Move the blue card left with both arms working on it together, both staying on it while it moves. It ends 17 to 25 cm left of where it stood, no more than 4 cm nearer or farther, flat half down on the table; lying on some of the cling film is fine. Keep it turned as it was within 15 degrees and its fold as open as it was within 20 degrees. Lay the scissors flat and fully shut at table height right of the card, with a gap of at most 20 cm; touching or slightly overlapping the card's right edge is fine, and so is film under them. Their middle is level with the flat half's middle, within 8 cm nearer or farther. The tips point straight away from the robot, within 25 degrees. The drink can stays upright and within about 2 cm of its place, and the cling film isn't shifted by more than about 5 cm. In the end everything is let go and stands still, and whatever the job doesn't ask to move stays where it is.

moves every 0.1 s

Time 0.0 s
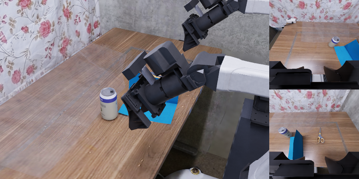C535 R552627507432567530542501591074 L502627395432566532540498591074

R495507500497495501488 L508501512500499499500
R491514500495491501488 L517503525501498499500
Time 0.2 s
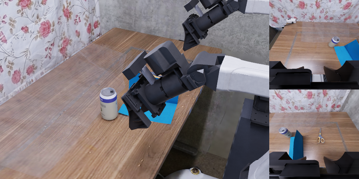C535 R552627507431566529541502591062 L503627396432566532541498591074

R490515498495490501500 L517503524
R488524497493487500492 L519504525501496498494
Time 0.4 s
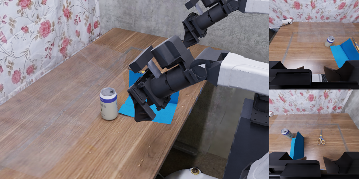C535 R551626508428564526538504592058 L507627403433566535544497590072

R486534494491484498488 L519507523501493498494
R485541494489482497500 L521509526500491497500
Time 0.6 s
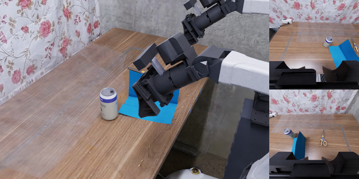C535 R548628508426564520532508594051 L510627408432565534543496590067

R489537493491485497500 L517510520500493497500
R489535491491484498487 L515512518499491496500
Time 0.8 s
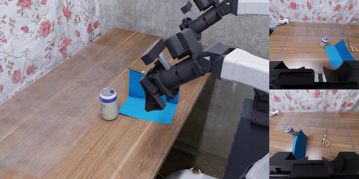C535 R547632508426566513527511596046 L513626413432564536543495590069

R488533490491483499488 L515514520498490496500
R486536492490482499500 L520515528498491495500
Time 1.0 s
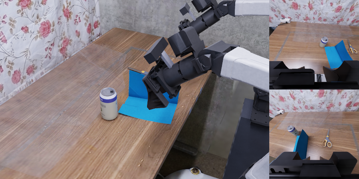C535 R545634508424565507520514597038 L516626417431564535540494591068

R490534492491485498500 L517516521497493495500
R491534491491484499487 L515516517497492495493
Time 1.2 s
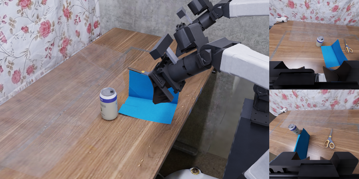C535 R543637508424565500514517597034 L519627423432564536540492591066

R490533490491483500489 L516517518496491495493
R488536490490482500500 L520517526496491495500
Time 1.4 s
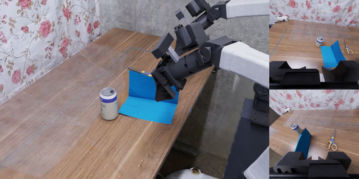C535 R541640508424564493508520598026 L521627427432565534538491592061

R492533490491486499500 L518517520496493495500
R492531489491485499487 L516519517495492496500
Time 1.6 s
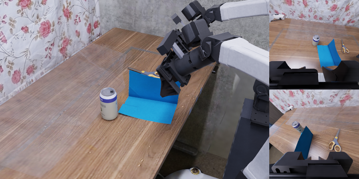C535 R540644507425564486502524597022 L525628433433565535537490592062

R491528489491484501489 L516519518495492496500
R489532490489482501500 L519519525495492496500
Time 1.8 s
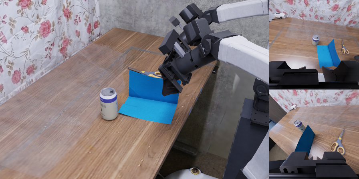C535 R539647506426564478495528596015 L527629437432566533535489593062

R491525493491486501500 L517518519495494496500
R489521492492486502490 L516519517495493497493
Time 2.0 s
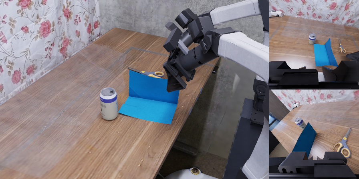C535 R538652505428563471490532594011 L531630443433567533534488593059

R488518490492485503492 L515519518495492497493
R486522489491483503500 L518520526495492497500
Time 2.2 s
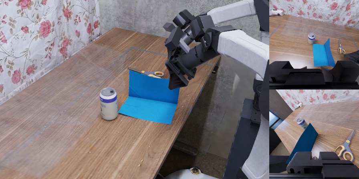C535 R535653505428560465483534593003 L532631447433567532532487594054

R492522490492486501506 L516520519495494497500
R495523486491486500496 L516523518495494497500
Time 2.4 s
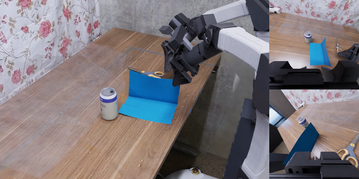C535 R533656504430559460477535591002 L536632453433567532531486594055

R495523484490485500500 L515523518494493498500
R493526482488483500500 L517523527495493498500
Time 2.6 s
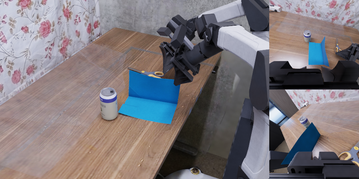C535 R531657504431556454471537588000 L538633457433568531528485595055

R498524484489487498500 L515523519494495498500
R501524479488486498500 L514526517494495498493
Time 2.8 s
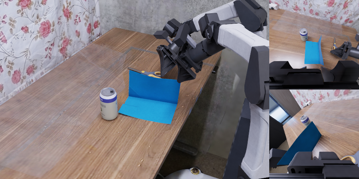C535 R530661504434554449466540585000 L541635463434568531528484595052

R501521476488485498500 L511526516494494498493
R498521476488485499500 L510526521494494499500
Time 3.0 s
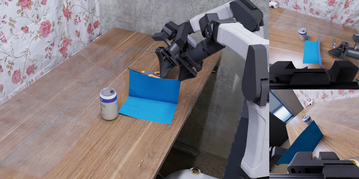C535 R529662502436552443461541582000 L542636467434568530526483595047

R499522475489486498500 L512527519494495499500
R504518478490490497500 L509525507493497499500
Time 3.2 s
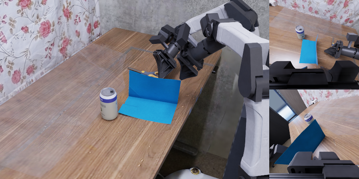C535 R528665500439550438456543579000 L544638472434569530525482595049

R505514479491491497500 L505524502493497499500
R505512481491492497500 L501523501493496499500
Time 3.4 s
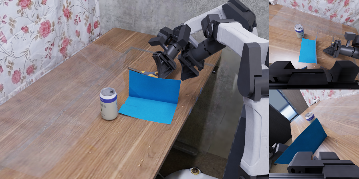C535 R528665499441549436453544576000 L545639473434569529524482595048

R504513482492492497500 L501524504493496500500
R505514482492493496500 L501526504493497500500
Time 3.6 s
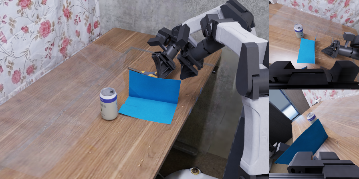C535 R527665498443548434451545575000 L544640475434569529523482596048

R506515482492493496500 L502526501492498500500
R506514483492494496500 L503524500493498500500
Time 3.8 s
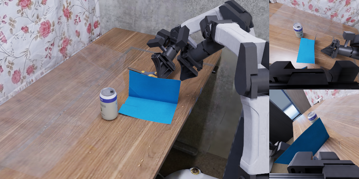C535 R527666497444547432449545573000 L545641476434570528522482596048

R505513484492494496500 L503522501493498500500
R505513484492495496500 L503522501493498500500
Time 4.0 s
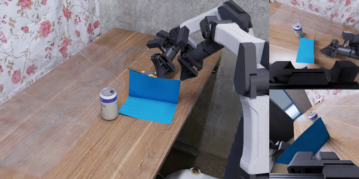C535 R527667497445546430448546572000 L545642477434570528522482596048

R505512485492495496500 L502522501493498500500
R506512486493496495500 L502521497493498500500
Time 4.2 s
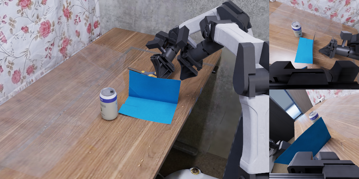C535 R527667496446546429447546571000 L545642478434570528521481596048

R506511487493497495500 L501520494493499500500
R506511488494497495500 L501519493493499500500
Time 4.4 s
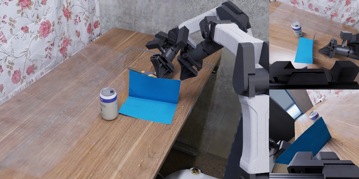C535 R527667496446545429446547570000 L545642478434570528521481596048

R506511489494498495500 L501519493493499500500
R506511489494498496500 L501519493493499500500
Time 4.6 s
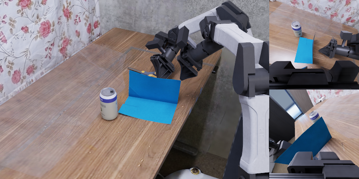C535 R527667496447545429446547570000 L545642478434570528521481596048

R506511489494498496500 L501519493493499500500
R506511489494498495500 L501519493493499500500
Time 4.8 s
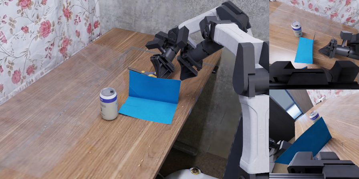C535 R527667496447545429446547570000 L545643478434570528521481596048

R506511489494498495500 L501518493493499500500
R506511489494498495500 L502516494493499500500
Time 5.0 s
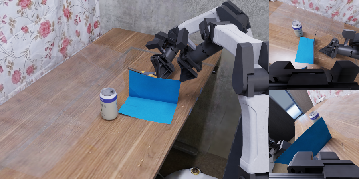C535 R527667496447545429446547570000 L545645478434571526520484597048

R506511489494498495500 L502511495495500500500
R506511489494498495500 L501505496
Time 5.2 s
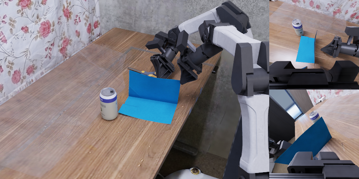C535 R527667496447545428446547570000 L545647477434571524520486597048

R506511489494498495500 L500501498
R505510491495498496500 L500501498
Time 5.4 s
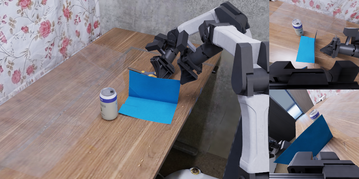C535 R528669494449545427447550568000 L545647477434571524520486597048

R504506494497499498500 L500501498
R502501497 L500501498
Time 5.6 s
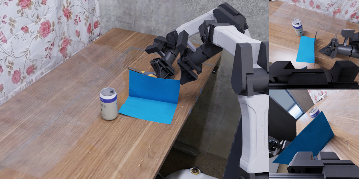C535 R528670493450544426447552567000 L545647477434571524520486597048

L500501498
L500501498
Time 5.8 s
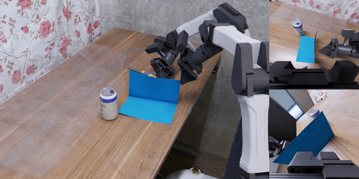C535 R528670493450544426447552567000 L545647477434571524520487597048

L500501498
L500501498
L500501498
L501501498
L501501498
hold
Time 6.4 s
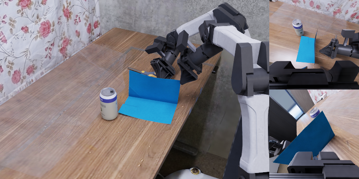C535 R528670493450544425447553566000 L545647477434571524520487597048

hold
hold
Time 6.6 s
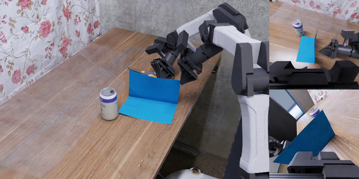C535 R529670493450544425447553566000 L545647477434571523520487597048

R498498501
R498498501
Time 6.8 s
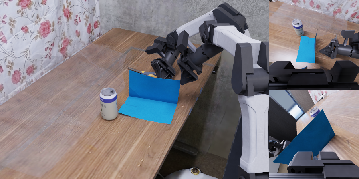C535 R529670493450544425447553566000 L545647477434571523520487597048

R498498501
R499498501
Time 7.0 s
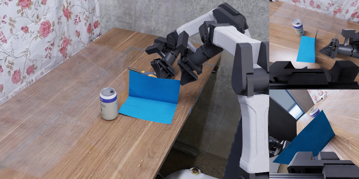C535 R529670493450544425447553566000 L545647476434571523520488597048

R499498501
R499498501
R498500498 L491510505502500500500
R497502495 L482521510504500499500
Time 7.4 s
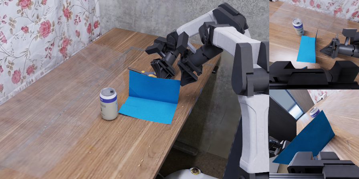C535 R528670493450544425447552567000 L545649476434572522521489597048

R498502495 L483519511504500499500
R495502491 L477517517506500499492
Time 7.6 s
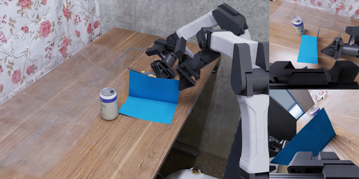C535 R528672491450544425446552566000 L543653475434572521520490597045

R491501490 L472519523507501499492
R490501490 L477522522506502499490
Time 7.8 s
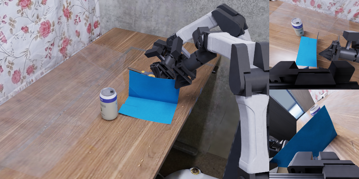C535 R528673489451544425446553566000 L539654477433570523520487597037

R489500491 L483523518503502498494
R492498496 L492516515503502498465
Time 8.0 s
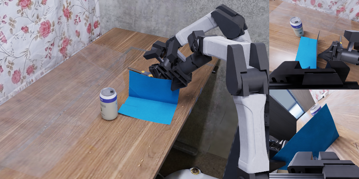C535 R526674487451543424446553565000 L537657478432570522519488597024

R494497500 L497507514504502497472
R497496502 L498503513504502497481
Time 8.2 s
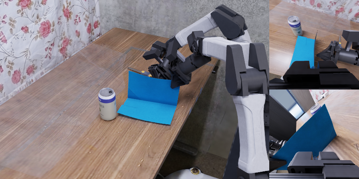C535 R526674487450543425446552566000 L536657479432570524520486597002

R498496502 L498505509502502497500
R499496502 L498505508502502497500
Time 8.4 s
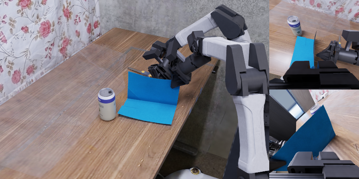C535 R526674487450543425446552566000 L536657479432570524520486597001

R499496502 L498505508502502497500
R499491494500502499500 L502500504502501497499
